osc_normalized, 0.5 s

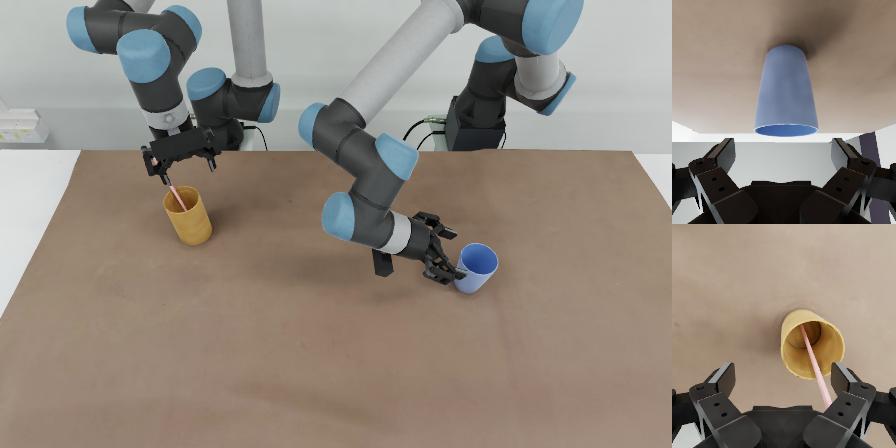R 438 -339 191, 0 0 -100, 45 -89 0, 85. L 595 214 135, -6 85 -53, -100 -7 0, 85. Camera 1052 -37 870, -58 1 -81, 0 100 1

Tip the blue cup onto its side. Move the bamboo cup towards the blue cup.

[0.000, 0.002, -0.109, 0.000, -0.004, 0.000, 0.14, -0.022, 0.099, -0.151, 0.000, 0.000, 0.000, -1.00]
